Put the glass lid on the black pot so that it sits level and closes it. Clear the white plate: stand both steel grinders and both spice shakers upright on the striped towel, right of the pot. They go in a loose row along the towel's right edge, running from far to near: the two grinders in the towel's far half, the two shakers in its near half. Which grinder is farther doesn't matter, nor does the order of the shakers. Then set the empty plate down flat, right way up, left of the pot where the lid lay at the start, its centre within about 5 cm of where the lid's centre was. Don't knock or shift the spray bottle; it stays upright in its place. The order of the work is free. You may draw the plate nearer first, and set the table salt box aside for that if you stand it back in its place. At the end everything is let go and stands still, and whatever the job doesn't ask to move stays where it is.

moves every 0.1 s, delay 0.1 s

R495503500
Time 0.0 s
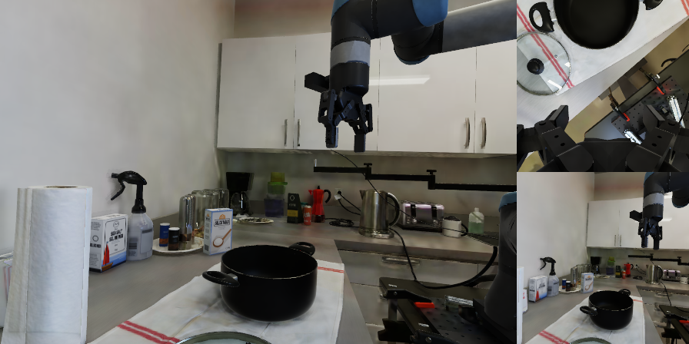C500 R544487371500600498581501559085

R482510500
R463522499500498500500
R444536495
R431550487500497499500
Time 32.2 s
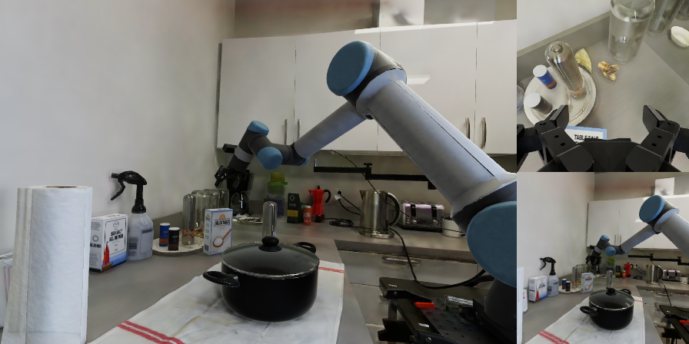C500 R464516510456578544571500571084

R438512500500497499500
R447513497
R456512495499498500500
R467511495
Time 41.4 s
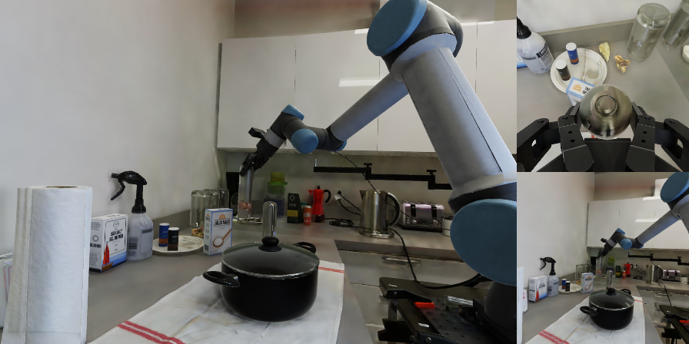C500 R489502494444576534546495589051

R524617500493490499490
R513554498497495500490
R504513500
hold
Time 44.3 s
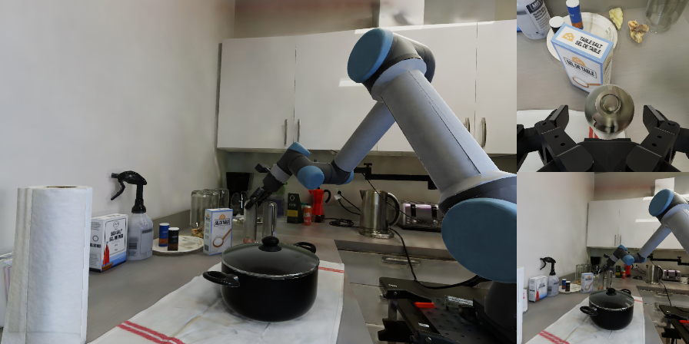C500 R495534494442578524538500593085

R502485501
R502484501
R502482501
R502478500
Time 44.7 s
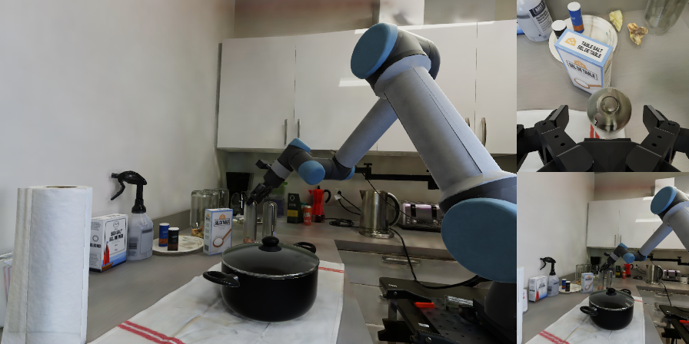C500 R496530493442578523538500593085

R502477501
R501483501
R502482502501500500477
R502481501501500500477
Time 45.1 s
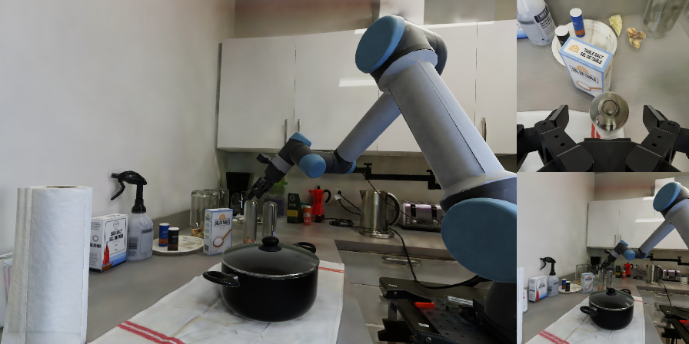C500 R496525493442578523538501593084

R502479501501500500480
R501485502501500500494
R501490502
R501493502
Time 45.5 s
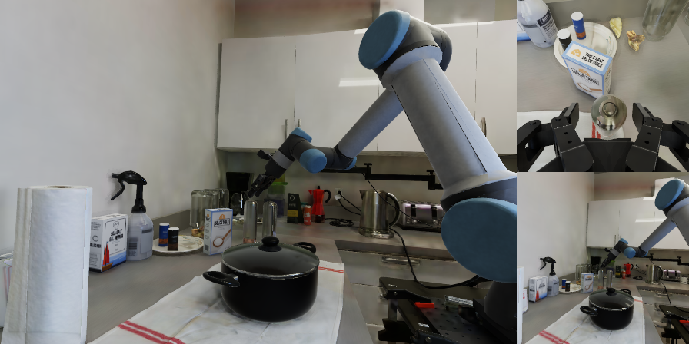C500 R497521493442578523538500593062

R501493502
R501494502
R501494502
R500496501
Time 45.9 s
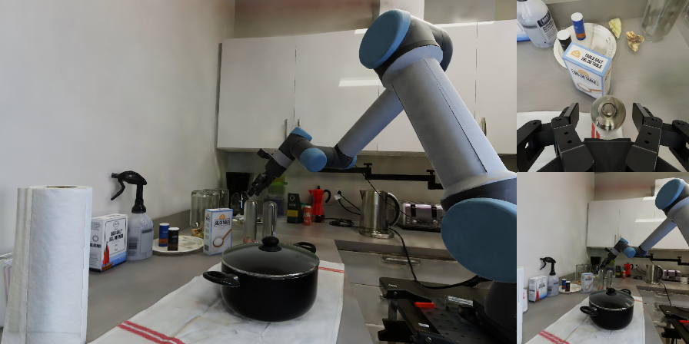C500 R497520493442578523538500593062

R500498501
hold
hold
R491498501499502498500
R470495502497504493500
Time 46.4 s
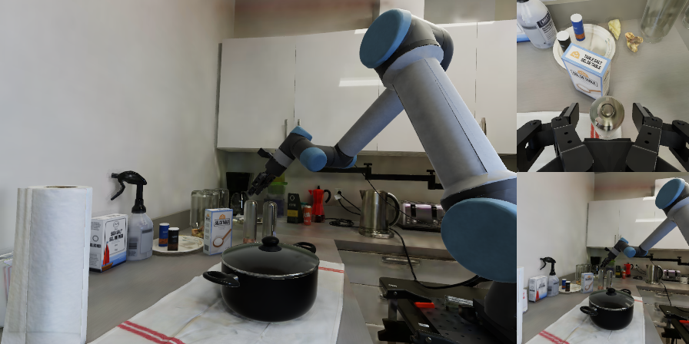C500 R497520493442578524538500593062

R451492500495507488500
R453494497496506488500
R474499496498503493500
R493504498
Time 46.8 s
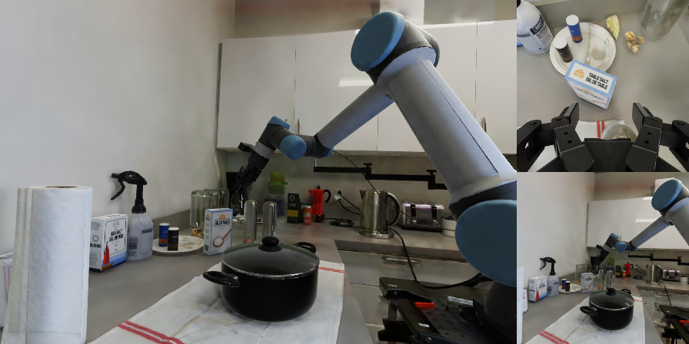C500 R483516494454585524544498590062

R499505499
R499505499
R499505498
R499506498
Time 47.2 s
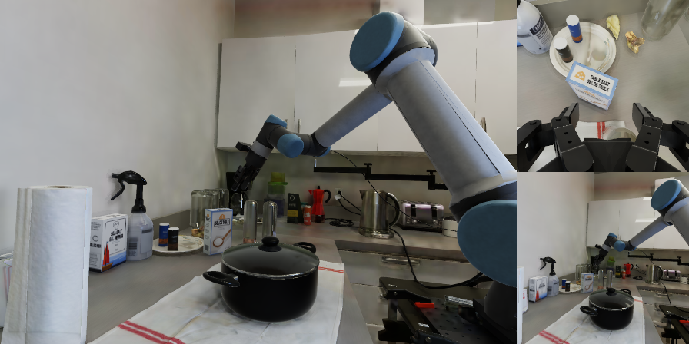C500 R482516493455586524544498590062

R499504499
R499503499
hold
R496502500
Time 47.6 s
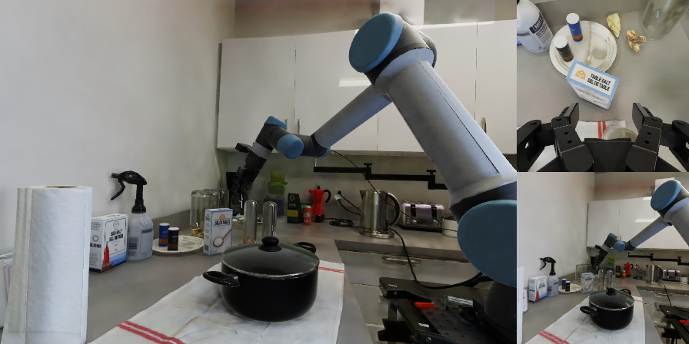C500 R482517493455586524544498590062

R485506504498501499500
R469511507497501497500
R452517509496502496500
R440523508496502495500
R432529504496503494500
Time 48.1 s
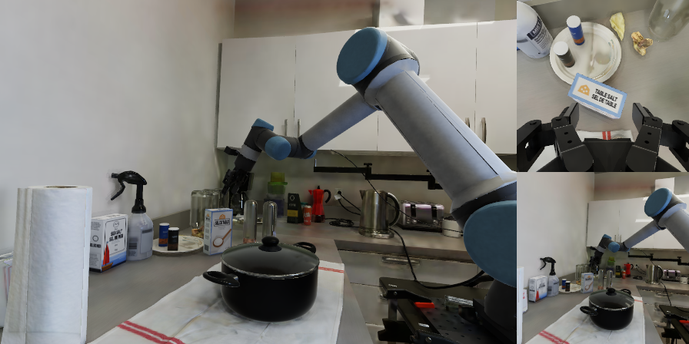C500 R470521496458588521545500589062

R429534498496502493500
R429537491496502493500
R434538485496502494500
R441537480497503494500
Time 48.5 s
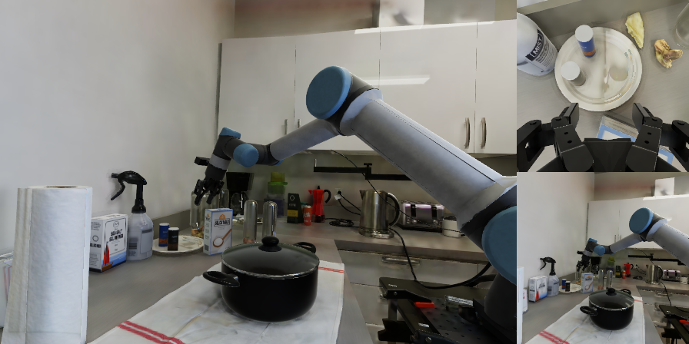C500 R445533495466592517548501588062

R452534479498502495500
R464527482499502495500
R479517488500501497500
R491508494
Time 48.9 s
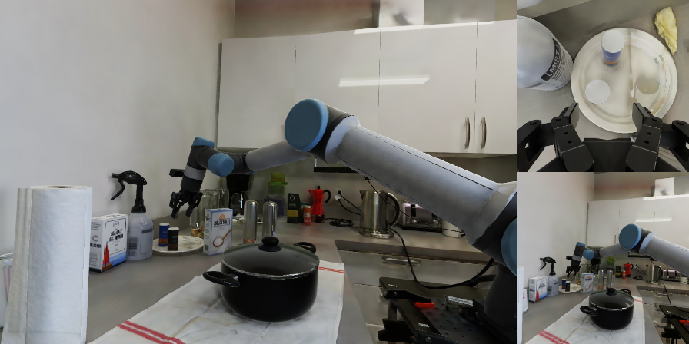C500 R428545488472595516550500586062

R498502498
hold
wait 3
R498506501
R496512501
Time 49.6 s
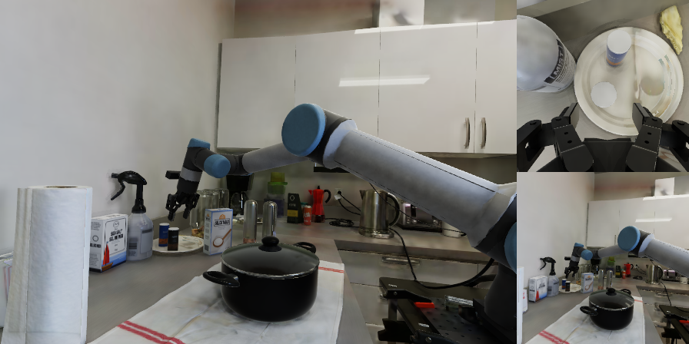C500 R427546487473595516551500586062

R495516502
R495516502
R494515502
R496509501
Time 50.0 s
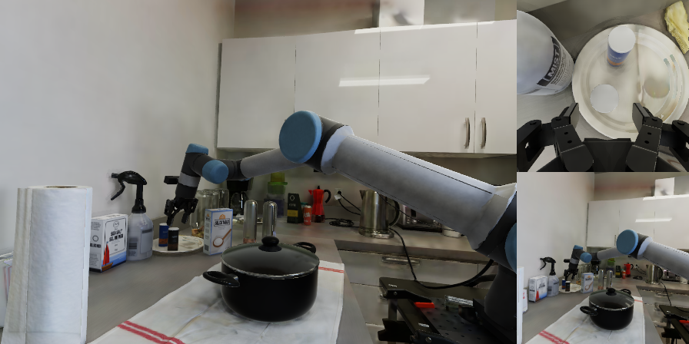C500 R425551487473595516551500586062

R496509502
R496510502
R495513503
R496512502
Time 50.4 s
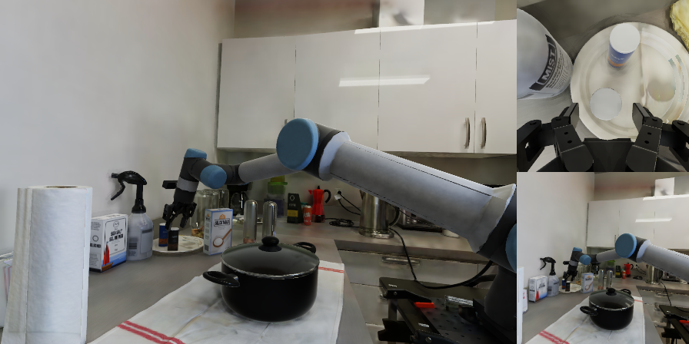C500 R424556488473595516551500586062

R496510503
R497509502
R497508502
R498508502
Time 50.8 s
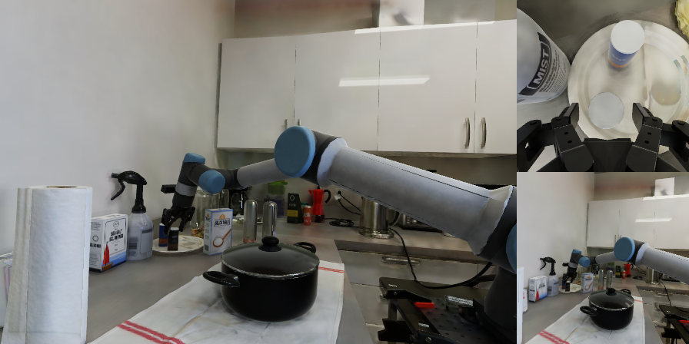C500 R423559489473595516551500586062

R497507502
R498506502
R498505501
R499503501
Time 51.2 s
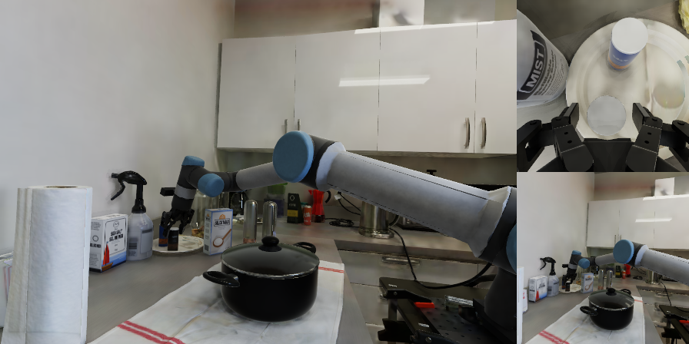C500 R422562489473595516551500586062

hold
hold
hold
R500499500500500501460
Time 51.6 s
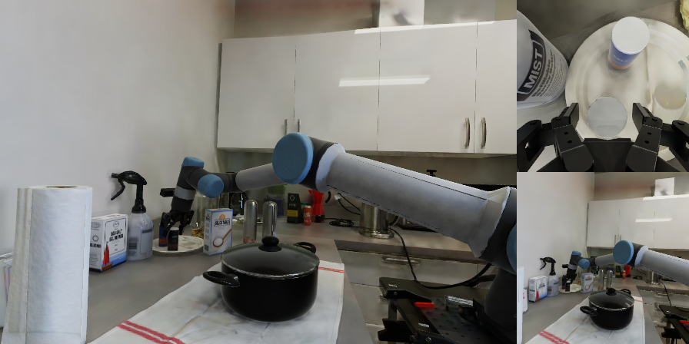C500 R421563489473595516551500586062

R500499500500500501460
R500499500500500501460
R500497501500500500460
R501498501500500500463
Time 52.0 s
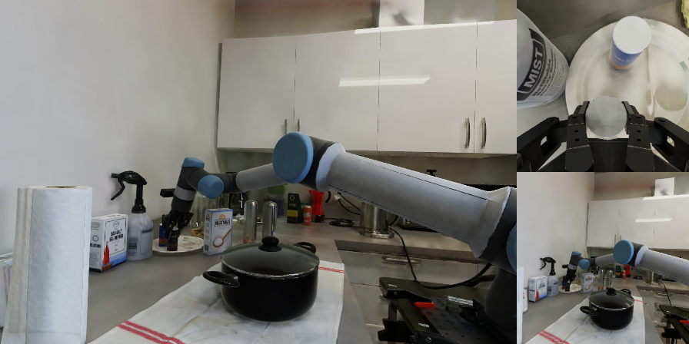C500 R421563489472595516550500586037

R501498501500500500463
R501500501500500500463
R500498501
R500498501
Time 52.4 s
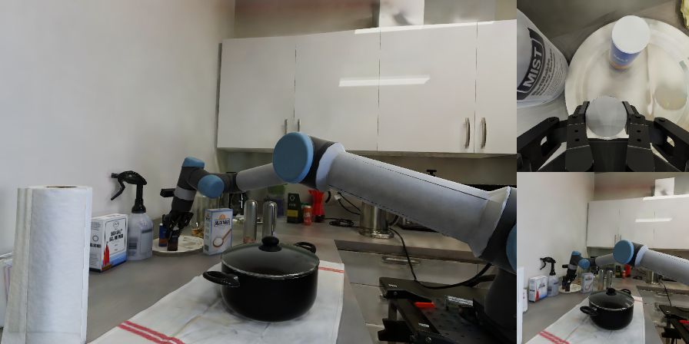C500 R422563489473595516551500586037

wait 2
R500494500
R500488500
R500482500
R499485500
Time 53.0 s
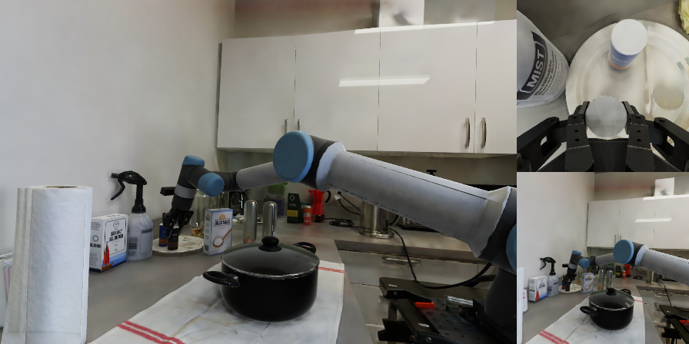C500 R422561489473595516550500586037

R499490500
R499495501
R499497500
R499497500
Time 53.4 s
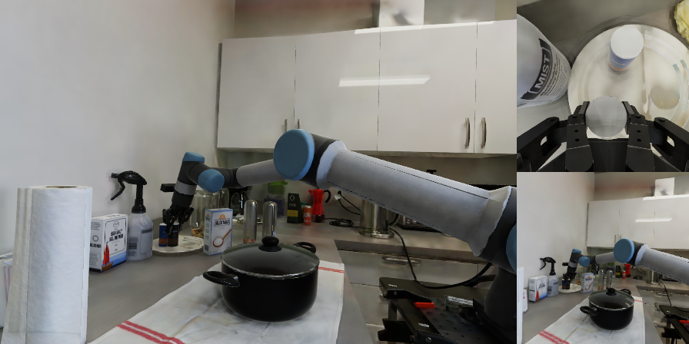C500 R422558489473595516550500586037

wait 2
R501498499
R504494497
R508489494
R513483491
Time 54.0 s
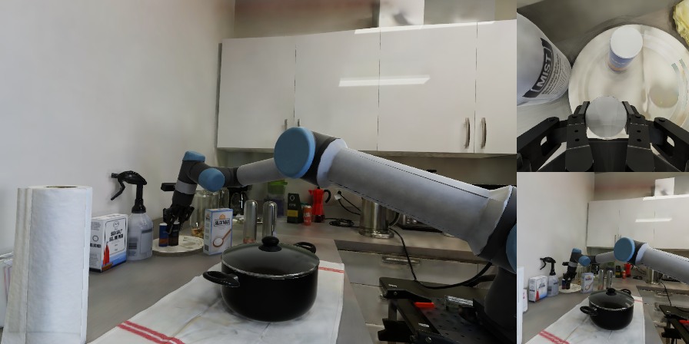C500 R422557489473595516550500586037

R519479487500499500490
R525476483500498499490
R531474478
R536473473500499499490
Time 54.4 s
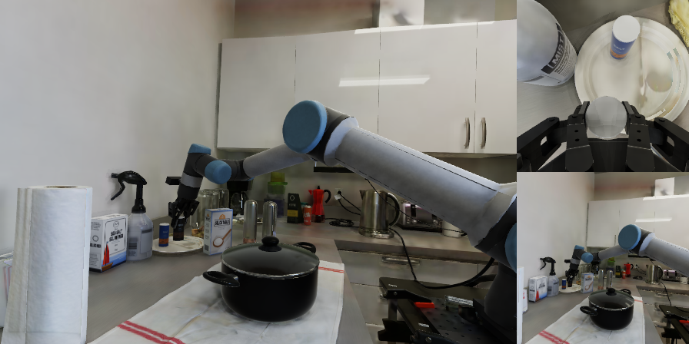C500 R429550483473595515549500587037

R542473469500499499490
R546475465499498499490
R550478462
R552481459500499499490
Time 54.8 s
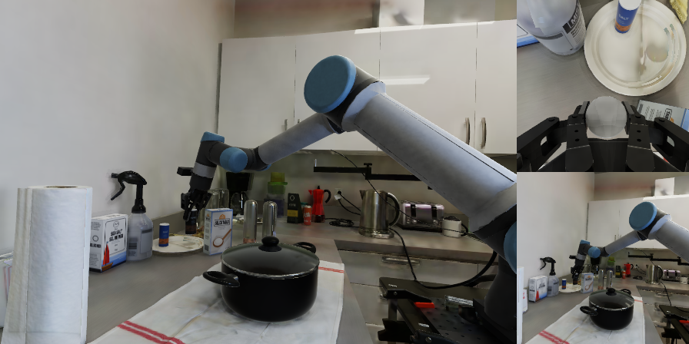C500 R444541471474596514548500588037

R553484457500499498490
R552487457
R549490459500498499490
R545493463
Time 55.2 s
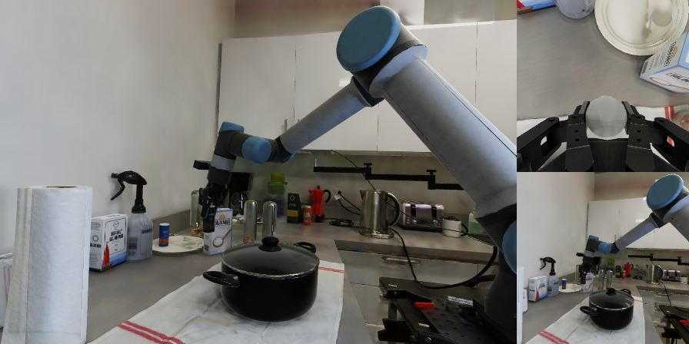C500 R463535456476596513546499589037

R538496469
R529498476499500499490
R517499486
R508500494
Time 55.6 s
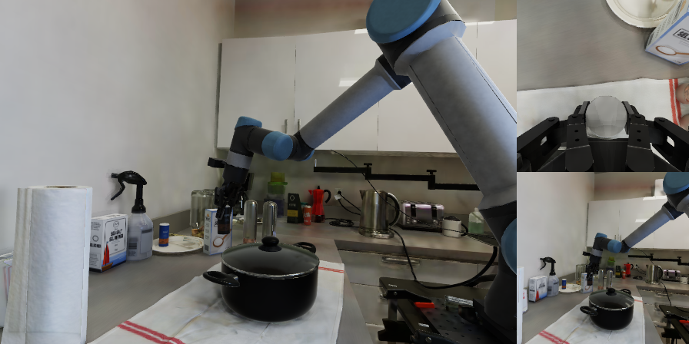C500 R476534445476596513545499589037

R503501498
hold
hold
hold
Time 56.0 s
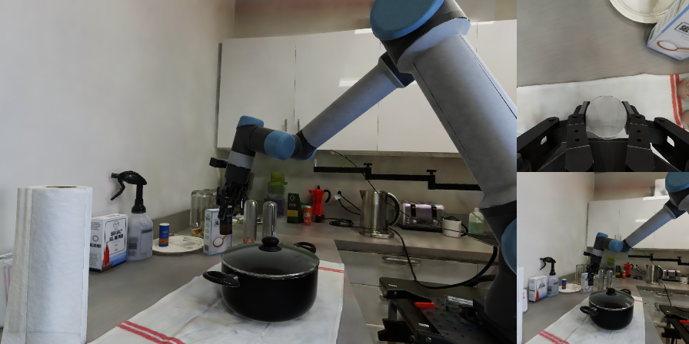C500 R477534444477596512545499589037

hold
R509504508
R534514526
R570528548500501501490
R605540560
R629545558500503502490
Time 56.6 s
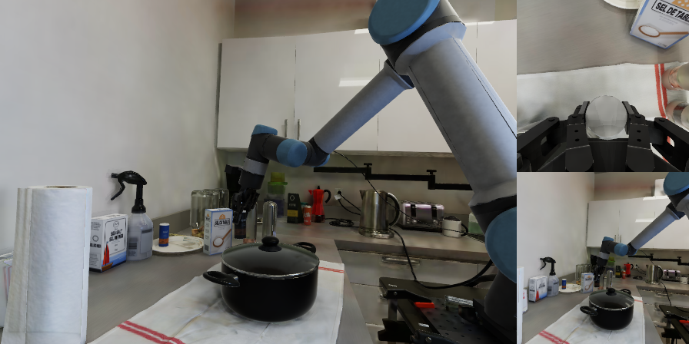C500 R493540455476596512546500589037

R639545544500503503490
R635540527501503503490
R618533510502502503490
R591524499502502502490
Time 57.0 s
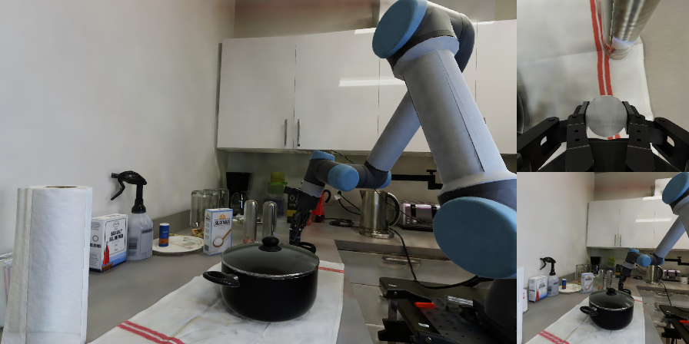C500 R541556469474595514549501587037

R557514495502502502490
R525506498
R506501500
hold
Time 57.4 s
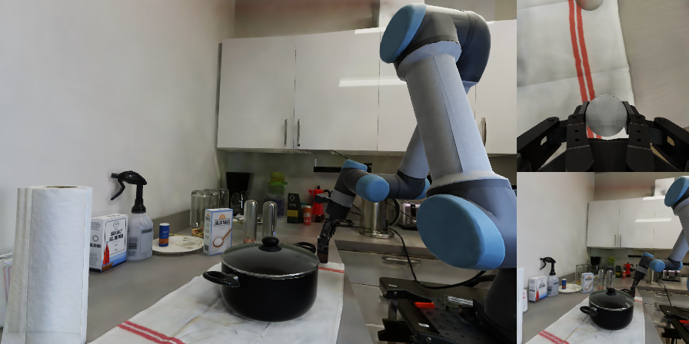C500 R561561468472595517551500586037

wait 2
R500503500
R500506500
R500508500
R500508499
R500506499
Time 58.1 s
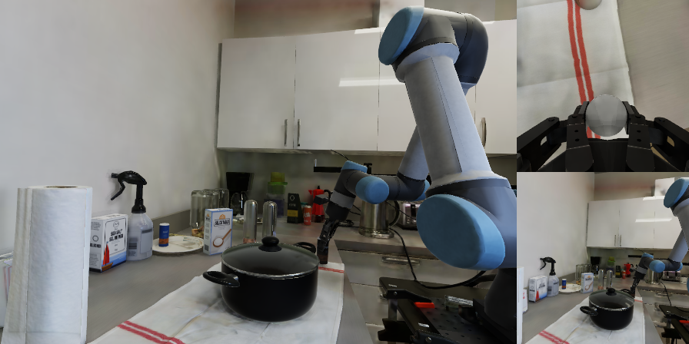C500 R561562469472594517551500586037

R500504499
R500503499499500500525
R500503499499500500525
R500502499499500500525
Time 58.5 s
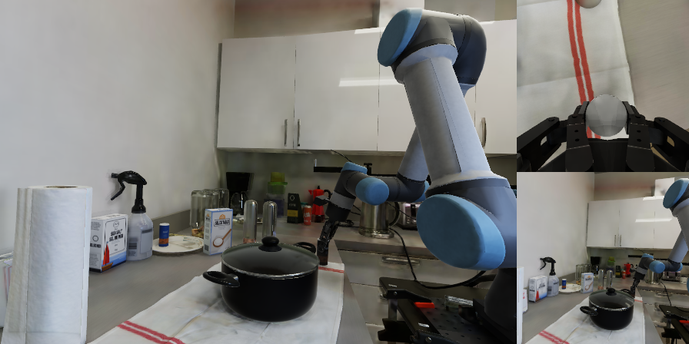C500 R561563468472595517551500586040

R500501500500500500518
R500501500500500500507
hold
hold
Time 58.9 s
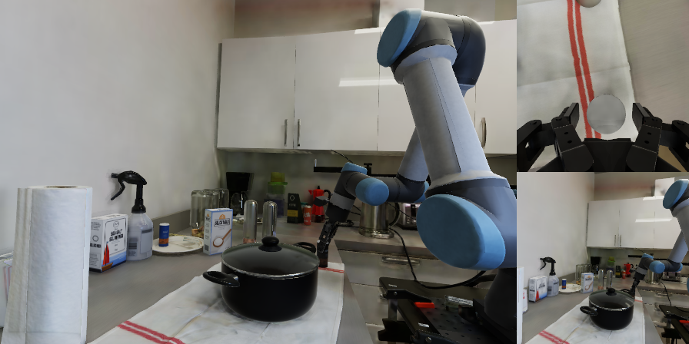C500 R561563468472595516551500586062

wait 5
R500494500
R501488500
R501483500
R501482500
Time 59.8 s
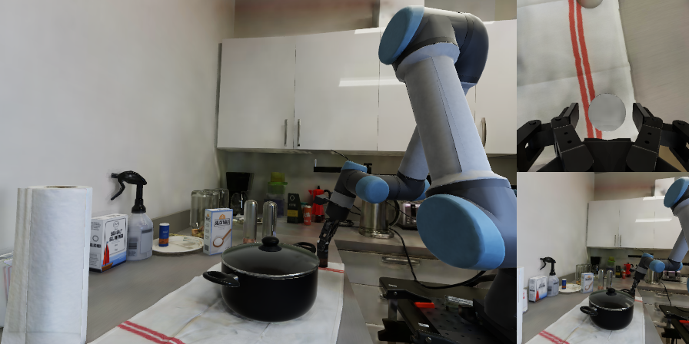C500 R561561468472595516551500586062

R501481500
R501481501
R501481501501500500468
R500481501501500500468
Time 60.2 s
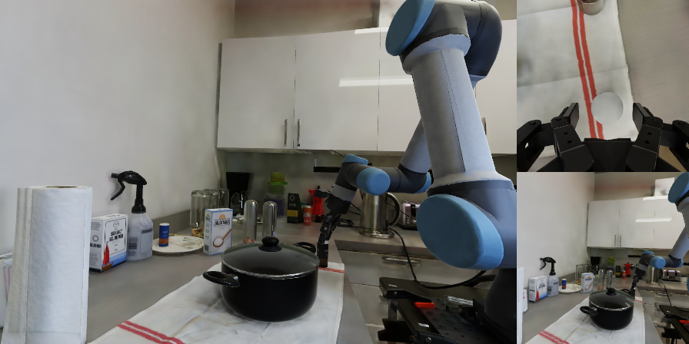C500 R561556468472595516551501586061

R500487501501500500470
R500493501500500500485
R500498501
R500498501
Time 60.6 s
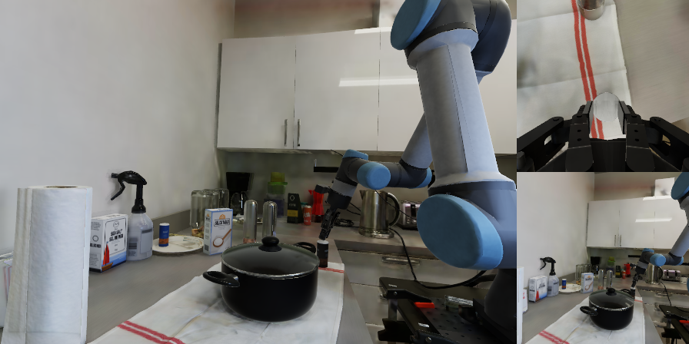C500 R561552467472595516551501586030

R500497501
R500498501
R500498501
hold
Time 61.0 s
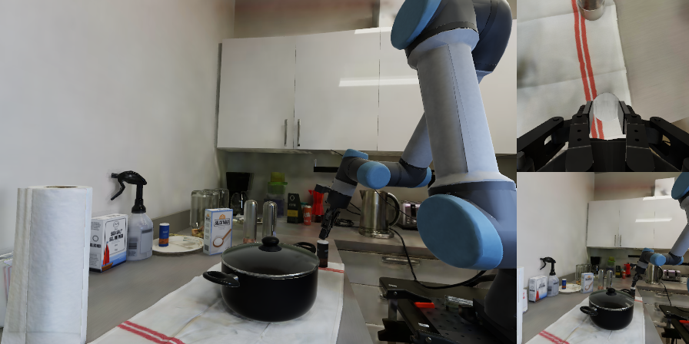C500 R561552468472595516551501586030

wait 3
R500500500501499499500
R498500500501496498500
R494500501501492497500
R490501501501488495500
R486502500502484493500
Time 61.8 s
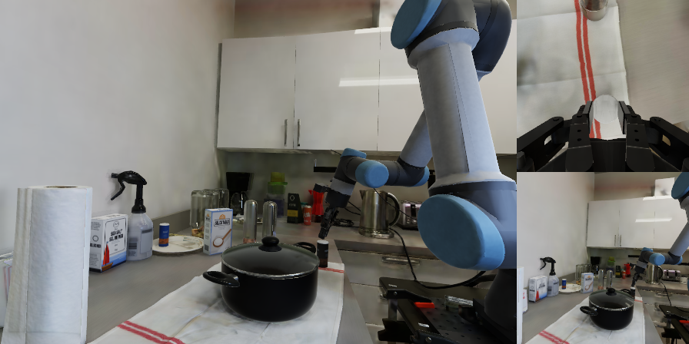C500 R560551468474595516545498589030

R483503499503480490500
R479503499503476489500
R476503499503473488500
R473502498503470487500
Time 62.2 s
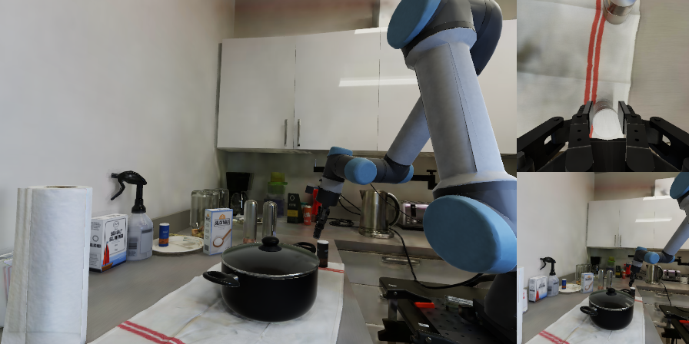C500 R554551469481597514521490597030

R470501497503467486500
R466499496503464484500
R463498494502462483500
R461497492502460483500
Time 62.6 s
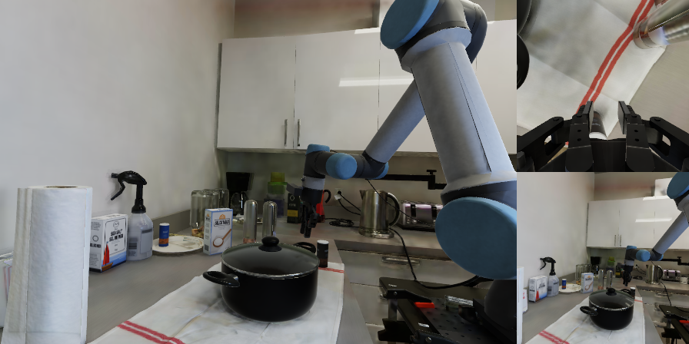C500 R543550468494599513477486596030

R459496490502458482500
R457494489501457482500
R455492487501456481500
R454490484500456481500
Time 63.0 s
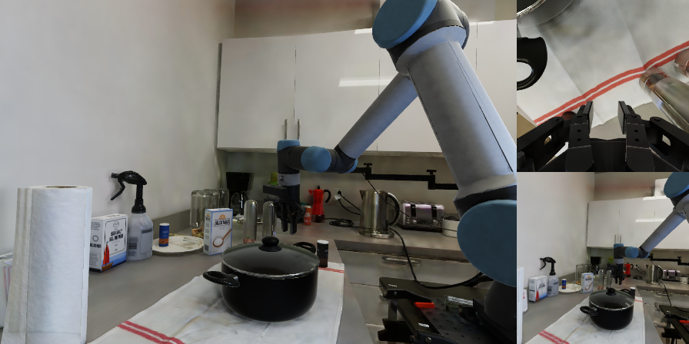C500 R528547465509598516430495571030

R452489481501456480500
R451488479500457479500
R451487477500457479500
R452485474499458479500
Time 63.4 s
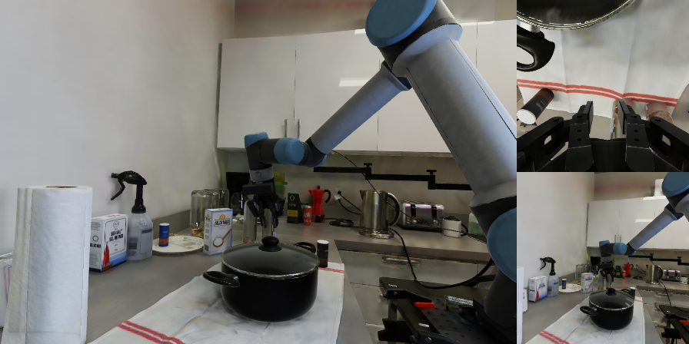C500 R511542459522594525404516524030

R452484472500459479500
R453484471500462479500
R455484470500464479500
R458485469500466480500
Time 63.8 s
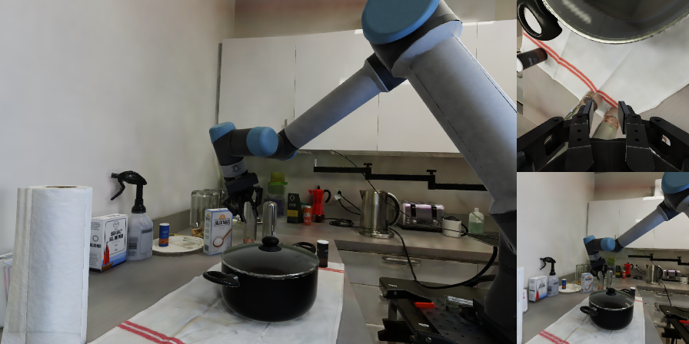C500 R494535450529587539412540476030

R461485469500468480500
R464486470500471482500
R468487471500475483500
R472489473500478485500
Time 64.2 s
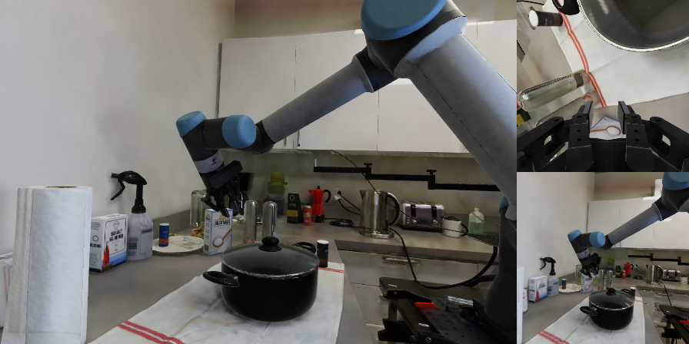C500 R480528439532580551439558446030

R476491476500482487500
R480494481500485489500
R486497485500489492500
R491500490501493495500
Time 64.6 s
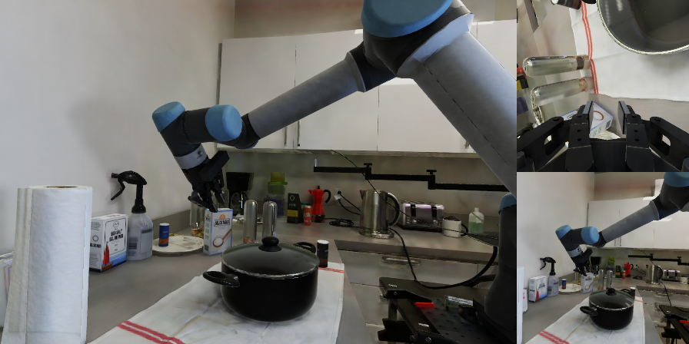C500 R472524432531575558462566435030

R496502495500497498500
R498503498
R500503499
R500503499
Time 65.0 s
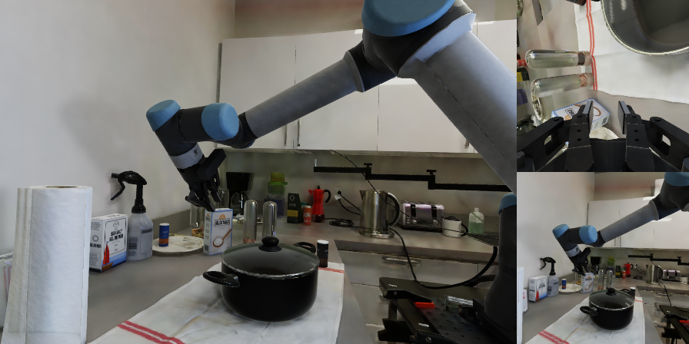C500 R470523430531574560466567434030

R500503499
R500503499
hold
hold
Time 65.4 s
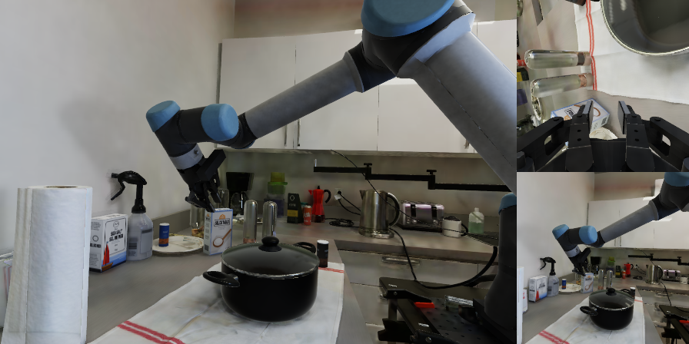C500 R470524430531574560466567434030

R494504503
R478511513500496500500
R456523526500492500500
R438535540500488501500
R428547549501486501500
